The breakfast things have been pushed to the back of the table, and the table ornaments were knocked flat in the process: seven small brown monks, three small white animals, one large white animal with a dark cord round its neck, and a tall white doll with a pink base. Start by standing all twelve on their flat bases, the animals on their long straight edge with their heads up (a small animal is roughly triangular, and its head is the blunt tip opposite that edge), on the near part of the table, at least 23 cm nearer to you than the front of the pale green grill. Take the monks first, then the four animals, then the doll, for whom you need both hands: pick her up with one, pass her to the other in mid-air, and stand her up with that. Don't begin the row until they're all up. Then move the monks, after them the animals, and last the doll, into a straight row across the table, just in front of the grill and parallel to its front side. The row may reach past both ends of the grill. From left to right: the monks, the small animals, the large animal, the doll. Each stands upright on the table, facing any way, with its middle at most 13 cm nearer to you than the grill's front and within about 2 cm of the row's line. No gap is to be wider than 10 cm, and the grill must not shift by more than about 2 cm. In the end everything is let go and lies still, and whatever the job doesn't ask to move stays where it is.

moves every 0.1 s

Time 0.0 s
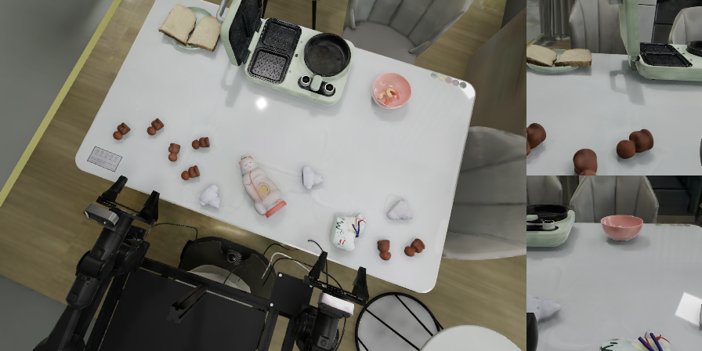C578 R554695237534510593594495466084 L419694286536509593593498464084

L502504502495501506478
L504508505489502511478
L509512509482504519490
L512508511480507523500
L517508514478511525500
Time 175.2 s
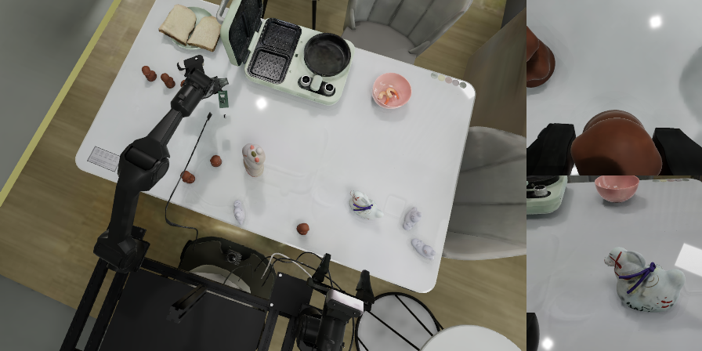C578 R555691235534531589593500464083 L453727373488591540595498532035

L498515510504499500490
L498509507504499500490
L499503508505500500490
L499497508505500500522
L498494507504500500522
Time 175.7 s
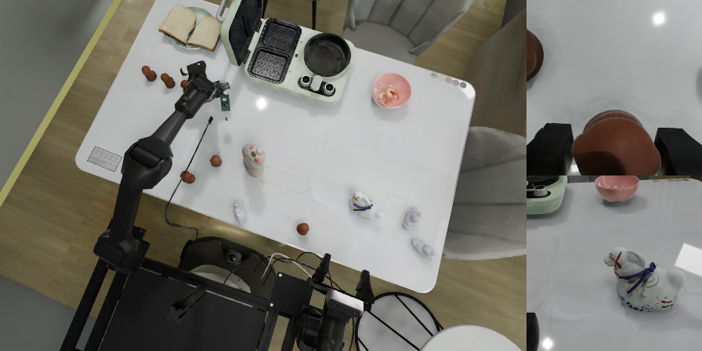C578 R555691235534531589593500464083 L453734374487591539594499533038

L498492506504500500518
L498492506504500500500
L498491506504500500500
L498491506504500500500
L498491506504500500500
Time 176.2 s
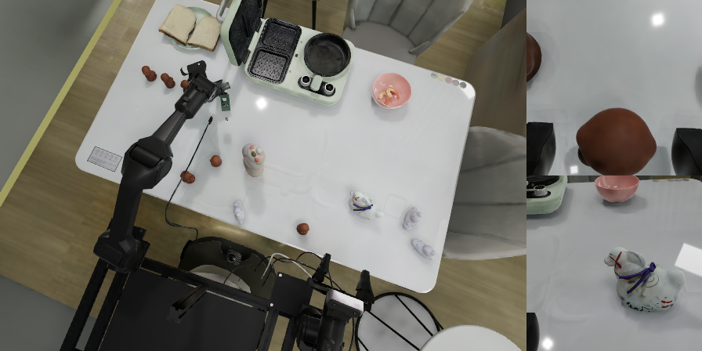C578 R555691235534531589593500464083 L453734374488591540594498533056

L498492505504500500500
L498493503
L499493502
L499495502
L500497501
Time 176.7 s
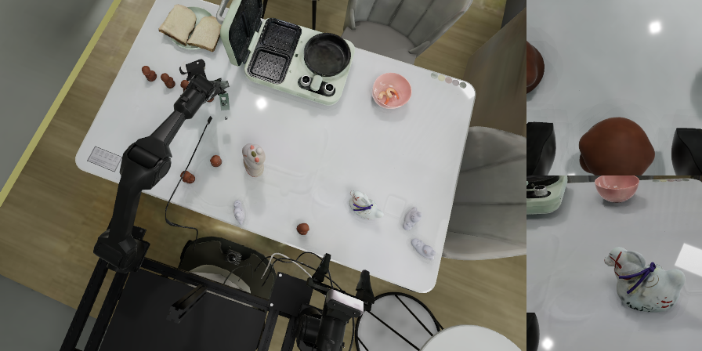C578 R555691235534531589593500464083 L452732375487590543594497533056

hold
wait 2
L502487493499500500500
L504475487
L506459475498500501506
L507451466498501502506
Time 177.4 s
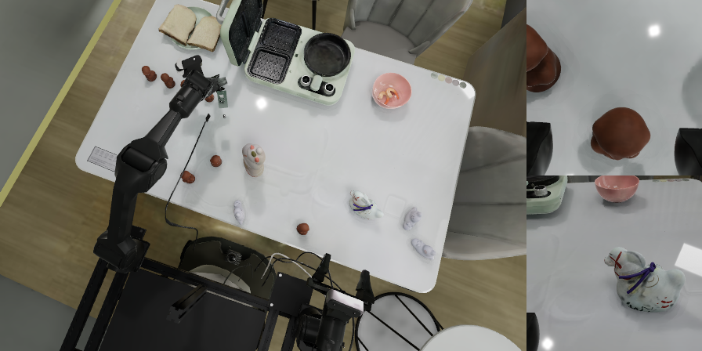C578 R555691235534531589593500464083 L452725373487589543594497534058

L513466448497506504500
L516485434497510506500
L515508424497514507500
L515520421498517506500
L513523422499520504500
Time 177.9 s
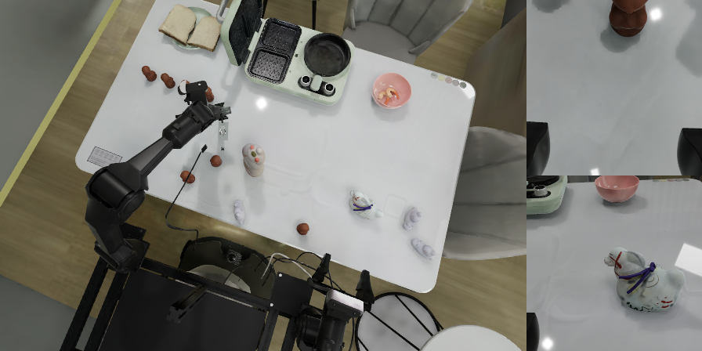C578 R555691235534531589593500464083 L457715343489589544598504518061

L512522422500521503500
L511519424500522501500
L510519426500522499500
L508517437500520498500
L506516447500517498500
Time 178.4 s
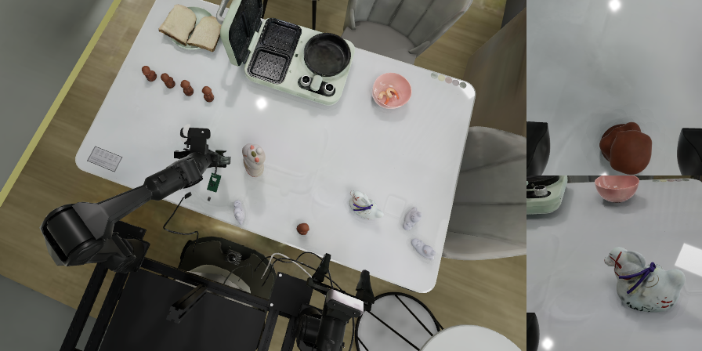C578 R555691235534531589593500464083 L460717314506587549599499488061

L504515468499511500500
L502515484498505502500
L501515494497502504500
L500516496497500504500
L500517496496500505500
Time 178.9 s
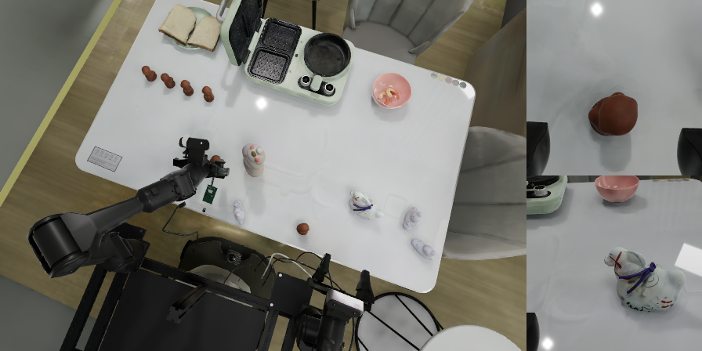C578 R555691235534531589593500464083 L461716309512586550598497482061

L500517496496500505500
L499515497497500504500
L499511498498500503500
L499506499
L499503499
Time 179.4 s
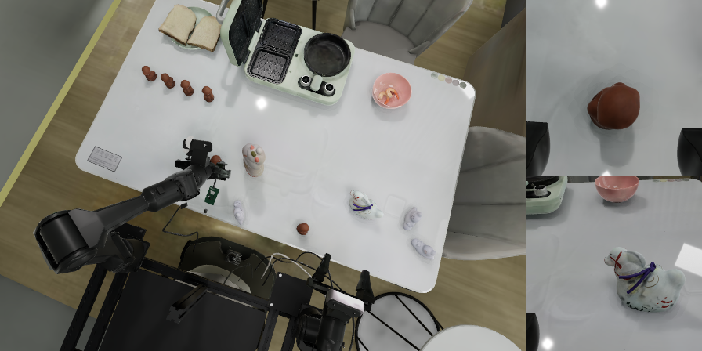C578 R555691235534531589593500464083 L461720308510587548598500481061

L498501500
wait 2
L501508504
L503516508
L504525512
L505529514500499499500
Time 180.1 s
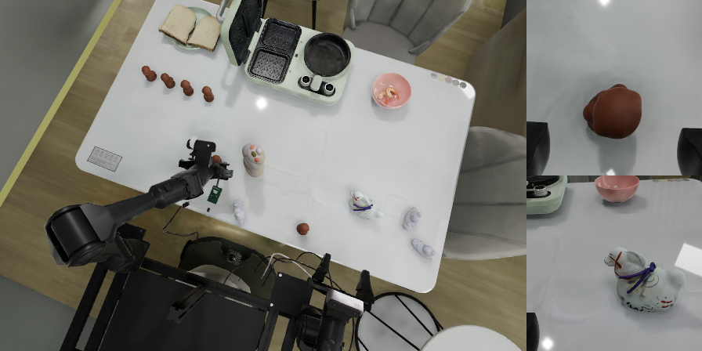C578 R555691235534531589593500464083 L462725309508588547598501481061

L503528513
L501525511
L500519509
L500515508
L500508506500499499460
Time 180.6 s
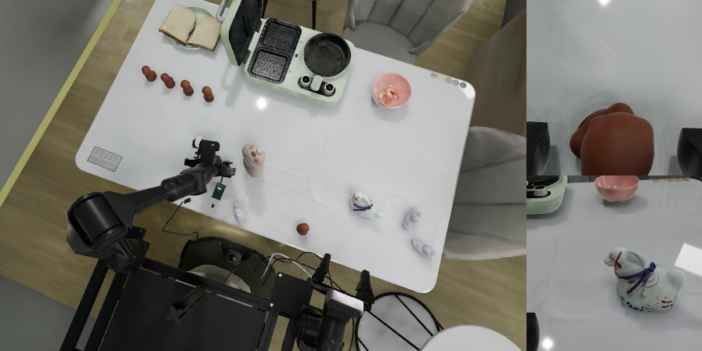C578 R555691235534531589593500464083 L463735313508588547598501481061

L499502503500499499460
L498499502500499499460
L499497502500499499463
L499497502500499499463
L499497502500499499463
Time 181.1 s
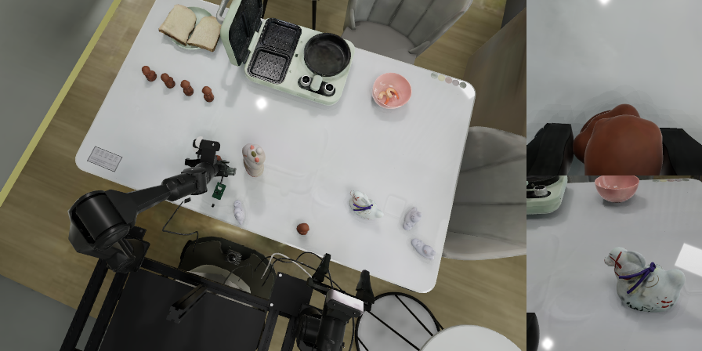C578 R555691235534531589593500464083 L463737314508588547598501481038

L500489502
L502481502501500499490
L502482502
L502486502
L501492501
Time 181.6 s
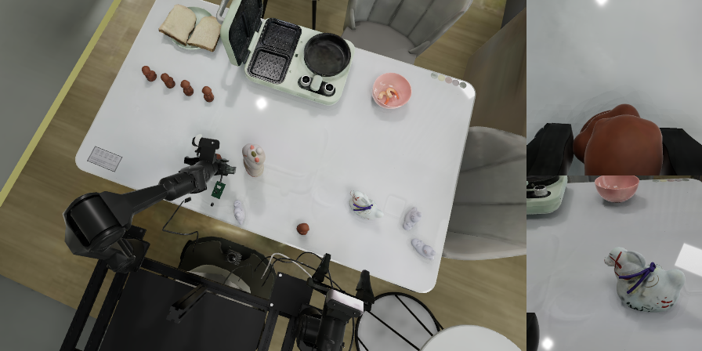C578 R555691235534531589593500464083 L463734314509588547598500480038

L501494501
L501494501
L501494501
L502495501
L501496501
L501498501
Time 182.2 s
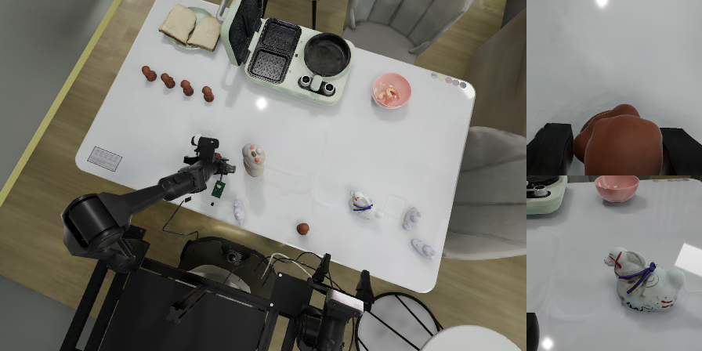C578 R555691235534531589593500464083 L463732314509588548598500481038

hold
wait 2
L500485505501499500490
L499471510502498499490
L494462529504492499490
L488461545505486498490
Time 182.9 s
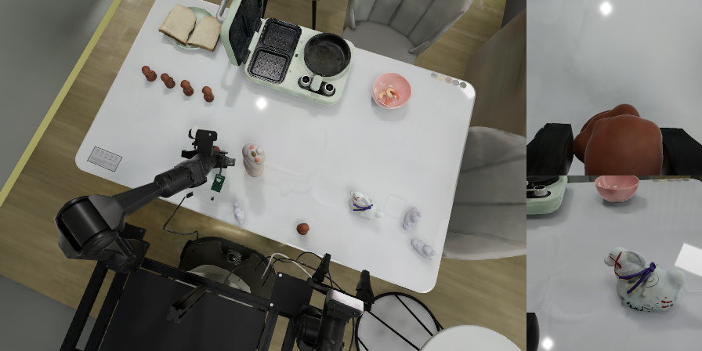C578 R555691235534531589593500464083 L463723320507586551599500486038

L483461560506481499490
L482462568507479498490
L488469573506478500490
L493475576505478500490
L506490572503480500490
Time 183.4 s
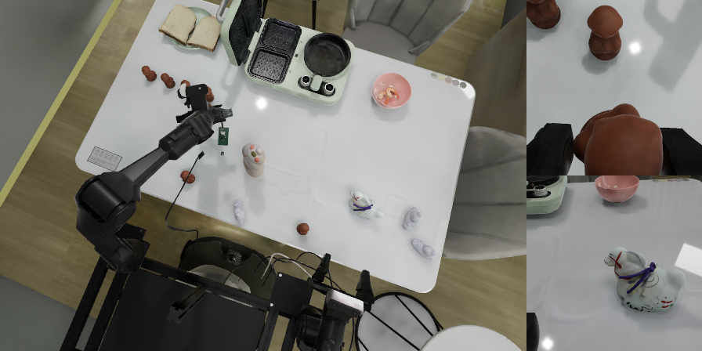C578 R555691235534531589593500464083 L459710350491582557598498518038

L515502567502483500490
L525517551502488500490
L530525538502492500490
L524525525503496499490
L519521518504498498490
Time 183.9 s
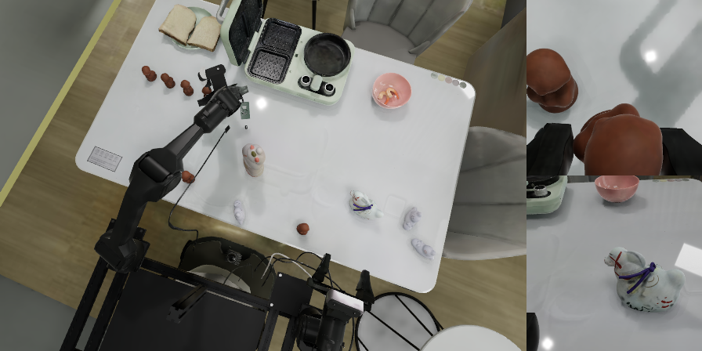C578 R555691235534531589593500464083 L468723368482583553594499533038

L511515510504499498490
L506510506504500499490
L505502505505501498490
L504498505506501499490
L504493505506501499519
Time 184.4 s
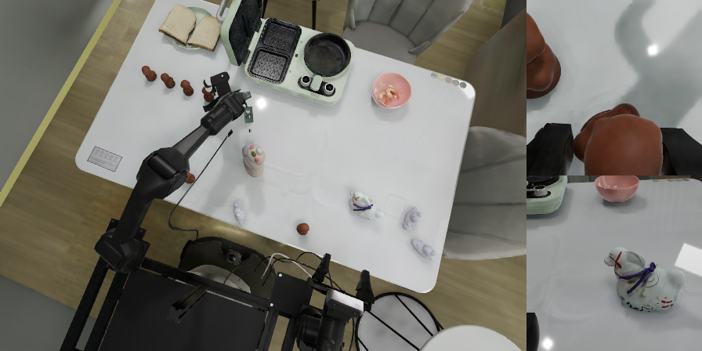C578 R555691235534531589593500464083 L469733368482584551594499535039

L503489505505502500519
L503486505505502500515
L503485506505502500500
L503485505505502500500
L502485506505502500500
L502485506505502500500
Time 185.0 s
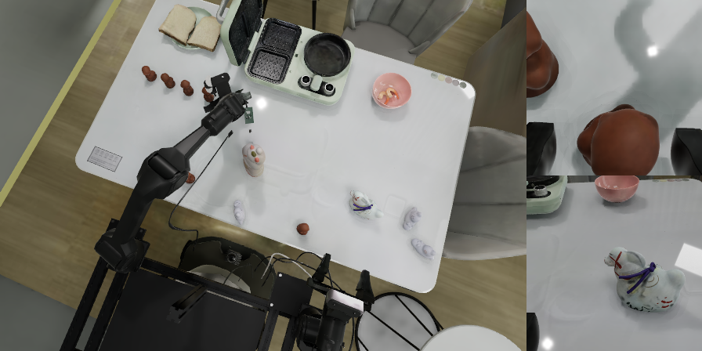C578 R555691235534531589593500464083 L469734368482583552594499535055

L502486505505502500500
L502488503504501500500
L502491502
L501496500
hold
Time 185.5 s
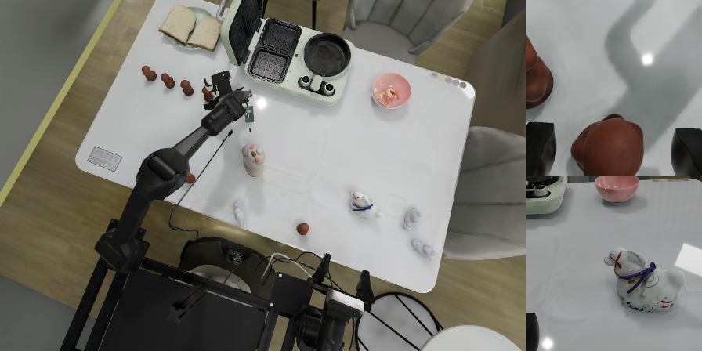C578 R555691235534531589593500464083 L470731369482581555594498533055

hold
hold
R494508505497496501479 L501490492
R488516511494492502479 L503479485
R480527517489487504490 L505464474498501501500
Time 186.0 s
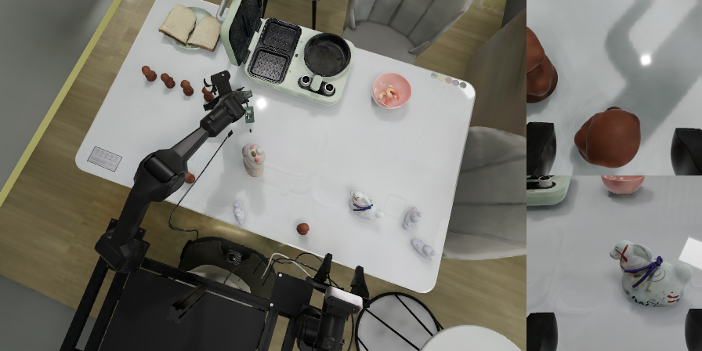C578 R554694237530535589595500468063 L471726367483581556594497533055

R474535520486484505500 L504455467497502502500
R470540523482483506500 L493458457494509503500
R468542525479482507500 L484466450491515504500
R467543524478483506500 L471481445488519504500
R468541522479484506500 L465492444488521503500
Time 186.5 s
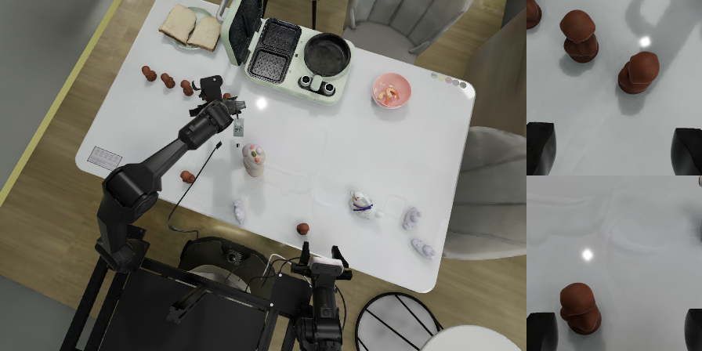C578 R543710245508560579599501489063 L467708350487584553598502521055

R473534519483487504500 L462497443490522501500
R478529516486490503500 L460498445493520499500
R486516510492494502500 L462497446496519497500
R493506504497497501500 L464498446499519495500
R497501500 L466498447503518494500
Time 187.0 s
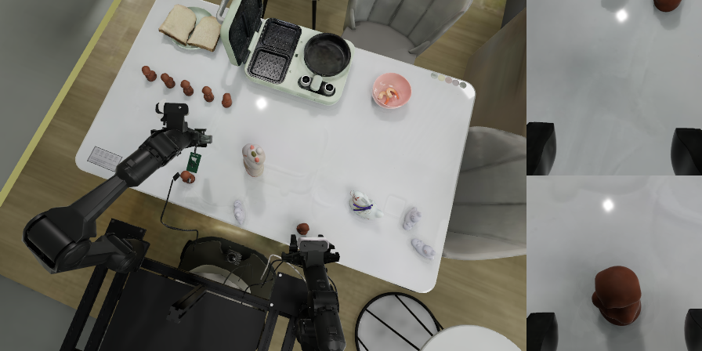C578 R535721251496575566600504502063 L449700326503587550600501492055

R497499498 L467499449506516493500
R498499498 L469497451511514491500
R498499497 L470495452514512490500
R498499497 L471492454520510489500
R499499498 L471490456525508489500
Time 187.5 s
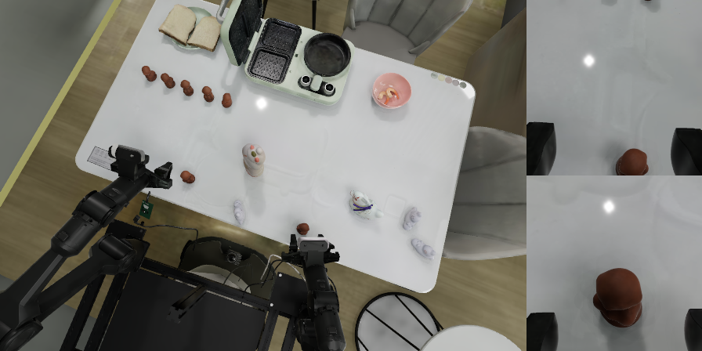C578 R535721251496575566600504502063 L431693301524572565596495471055

R499500498 L474493461528505490500
R499501498 L477496466529504491500
R500501498 L485500476525502493500
L490504484522501496500
L498503495512501498500
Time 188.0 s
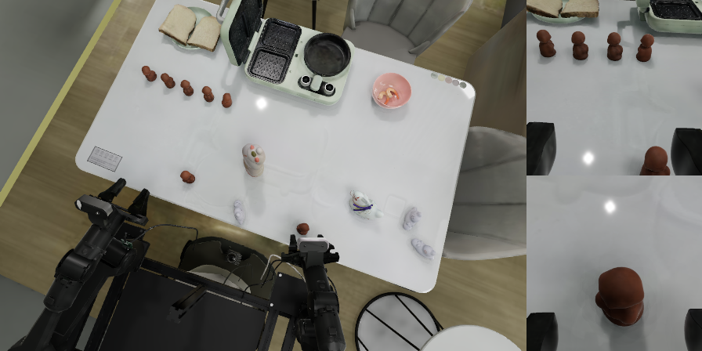C578 R535720251495575566600504502063 L417691284532533589594501465055

L505500502504501499500
L509498506
L510498507497502498500
L510498508497501497500
L509498508497501497500
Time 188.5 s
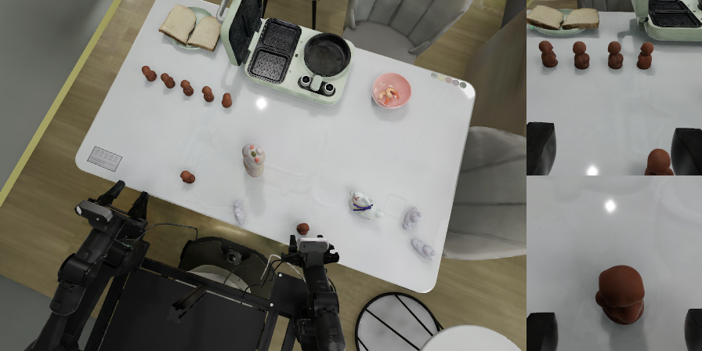C578 R535721251495575566600504502063 L417691283533529590594501465055

L508499508497501498500
L505500507497501499500
L503501505
L501501503
L501502502
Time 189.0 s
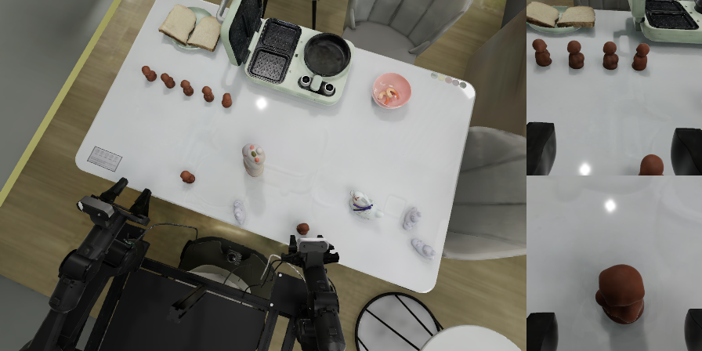C578 R535721251495575566600504502063 L418691285534531589593499464055

hold
hold
hold
hold
hold
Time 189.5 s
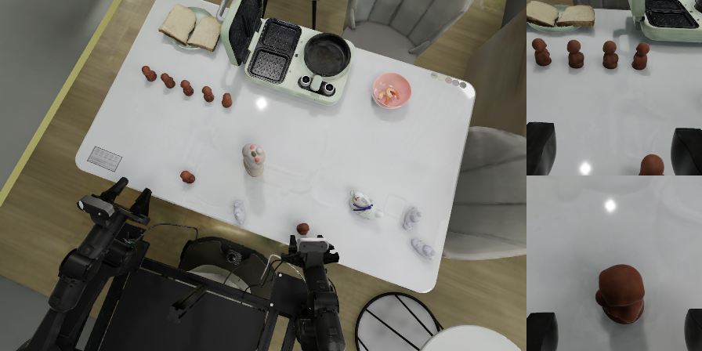C578 R535721251495575566600504502063 L419691285534531589593499464055

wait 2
R498503502
R496507504500499500500
R496511507
R497512509
R501516510501501497500
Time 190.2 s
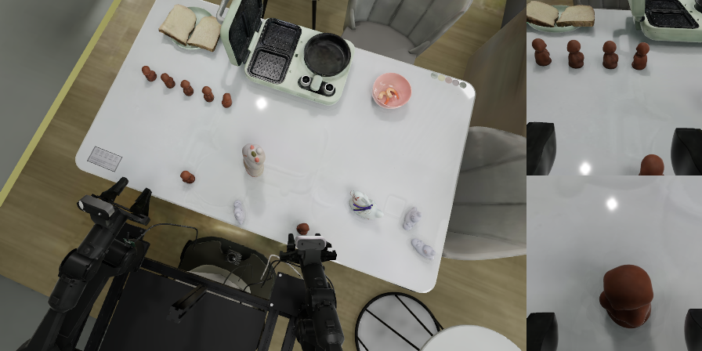C578 R534724252495576565600504503063 L419691285534531589593499464055

R503520511500503496500
R503520513501504496500
R504520514502504496500
R503518514502503497500
R501515513
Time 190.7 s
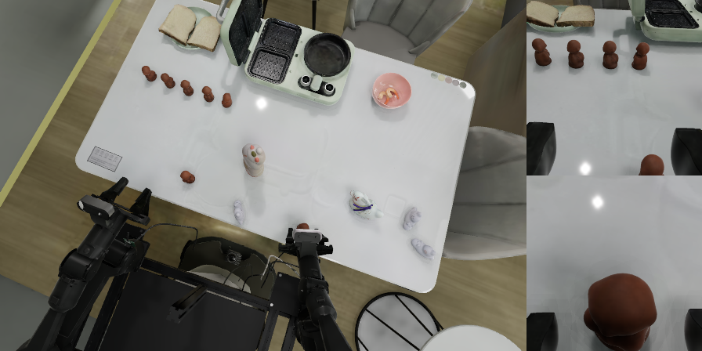C578 R534732256501576565600500499063 L419691285534531589593499464055

R499511511
R498507510503499501500
R498502508503499501460
R498499506503499501460
R500498504502500500460
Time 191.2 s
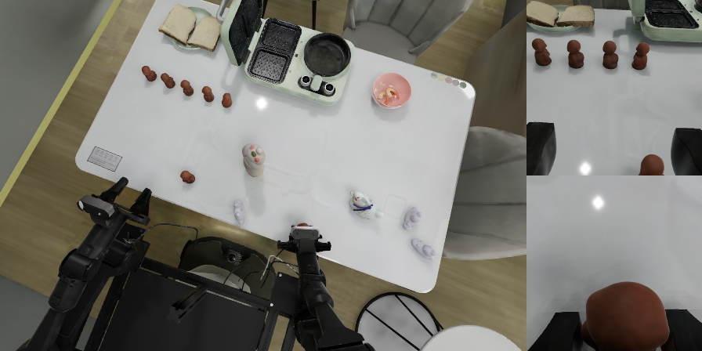C578 R534736258501576565600500499037 L419691285534531589593499464055

R500497503502500500464
R500497503502500500464
R500497503502500500464
R500491503501500500490
R500485503
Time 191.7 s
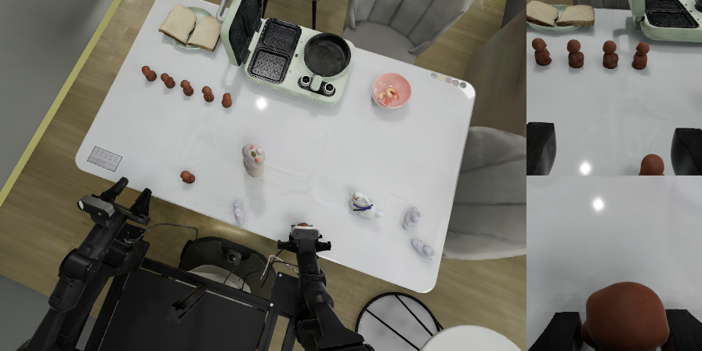C578 R534736258500575566600500499037 L419691285534531589593499464055

R500487503
R500492502
R500495502
R500496503
R500496503
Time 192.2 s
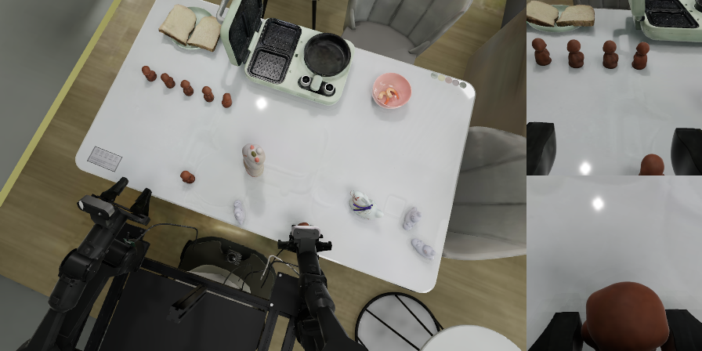C578 R534734259501576565600500499037 L419691285534531589593499464055

R500496503
R500497502
R500498501
hold
hold
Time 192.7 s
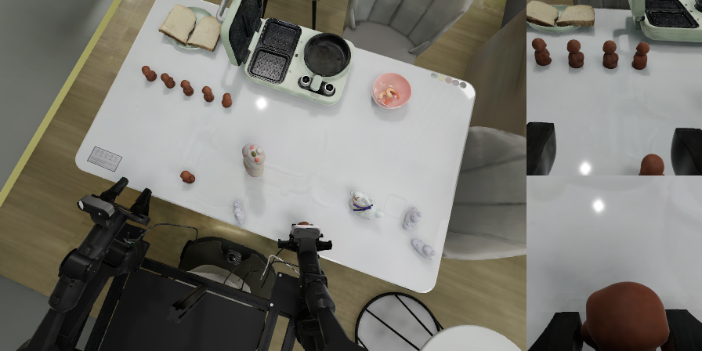C578 R534733259500575566600500499037 L419691285534531589593499464055

hold
R500487502500500501490
R500475504500499502490
R501460515500498503490
R502451525500497504490
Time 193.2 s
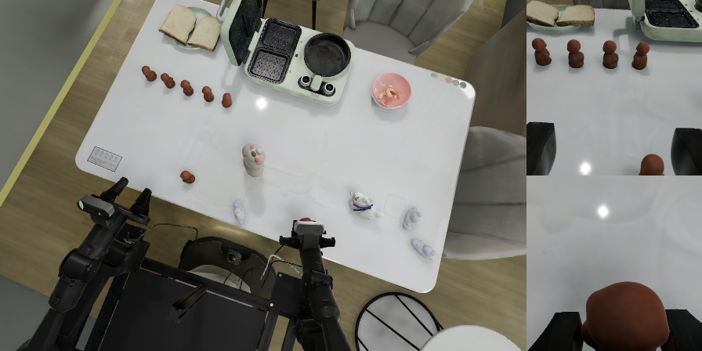C578 R534723263498574567600503500037 L419691285534531589593499464055

R505455544500498503490
R507463558498500502490
R507472568498500501490
R506477572
R499480574500498500490
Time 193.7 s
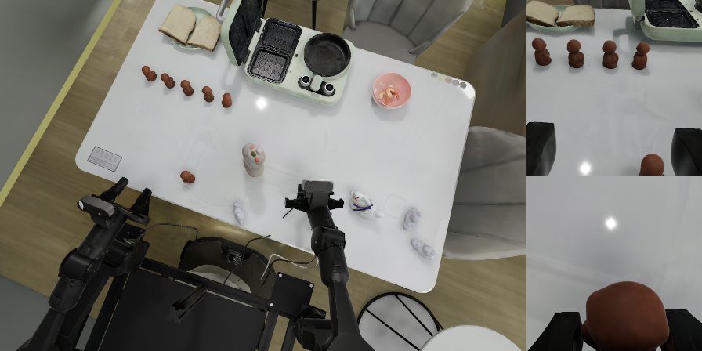C578 R537708290495574567600505502037 L419691285534531589593499464055

R492480575501497501490
R485481575502495500490
R479481574503493500490
R472482572504492500490
R468481571506492499490
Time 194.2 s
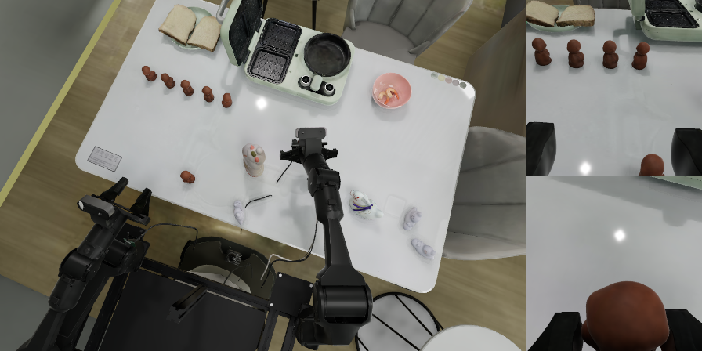C578 R531706323490573567599505509037 L419691285534531589593499464055

R462481568507492499490
R459480566509492499490
R453482561510492500490
R449482557512492500490
R453489546512493501490
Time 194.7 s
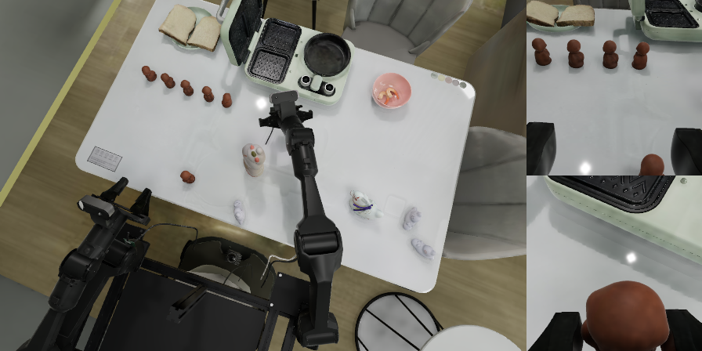C578 R514711351483569570598502522037 L419691285534531589593499464055

R459494536512494501490
R473498522510496501490
R483498513509498501490
R492489508509499501490
R496480508510500502490
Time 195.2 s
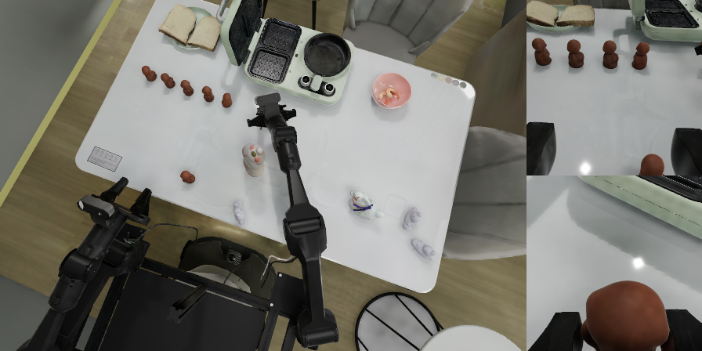C578 R506728357481568570596500526037 L419691285534531589593499464055

R496473507510500502490
R495471506509500502490
R496467505508500502520
R495465504508500502520
R495462505508500502516
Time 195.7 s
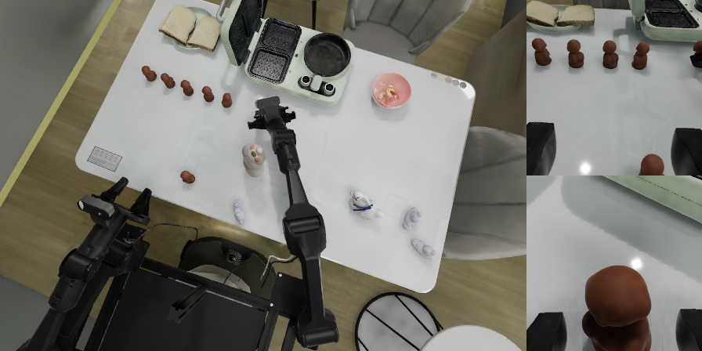C578 R506732357481568571596499526054 L419691285534531589593499464055

R495461505508500502500
R495460504508500502500
R495460505508500502500
R495460505507500502500
R495459504507500503500
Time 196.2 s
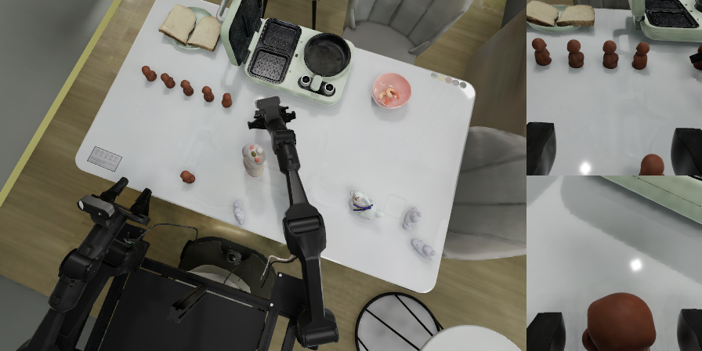C578 R506731358481567572596499526055 L419691285534531589593499464055

R497462504507500502500
R498471503505500502500
R498484502503500501500
R499496500
hold
